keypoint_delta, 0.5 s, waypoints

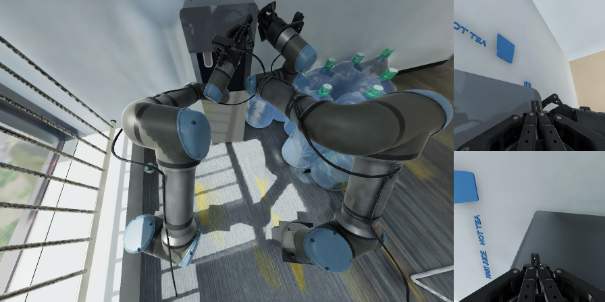R 120 203 766, -50 -20 84, -1 97 22, 0. L 78 195 675, 50 -56 66, 79 -1 -61, 0. Camera 1061, -3 87 48, 100 4 0

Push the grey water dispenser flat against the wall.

R489498499498504500498504499 L491500503498501503497501502
